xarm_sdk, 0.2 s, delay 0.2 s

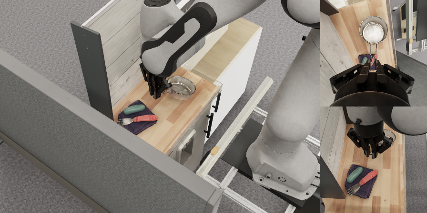R 387 60 120, -5 11 -99, -96 27 8, 14. Camera -63 650 1109, 34 -46 -82, -81 -59 0
arm.set_servo_cartesian([386.6, 60.2, 120.5, 175.6, 5.3, -106.4])
arm.set_gripper_position(138)

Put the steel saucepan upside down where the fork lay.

arm.set_servo_cartesian([365.7, 74.2, 184.0, 177.9, 27.6, -100.0])
arm.set_gripper_position(0)
